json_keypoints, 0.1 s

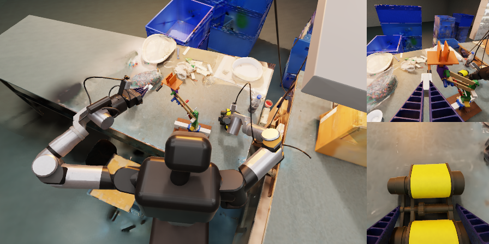R 547 -304 22, 63 -6 -77, -9 -100 1, 99. L 452 210 423, 80 -56 -22, -56 -83 6, 10. Camera -172 -22 1221, 49 3 -87, 8 -100 1
{"right": {"points": [471.3, -296.8, 114.7, 552.4, -244.8, 21.6, 541.9, -363.6, 22.5]}, "left": {"points": [356.3, 277.3, 449.3, 444.1, 198.0, 424.1, 460.7, 222.5, 422.4]}}

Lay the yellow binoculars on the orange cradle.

{"right": {"points": [471.2, -295.6, 113.8, 552.1, -242.6, 20.7, 541.8, -362.4, 21.2]}, "left": {"points": [356.2, 277.0, 449.4, 446.7, 201.8, 424.0, 457.9, 218.3, 422.9]}}
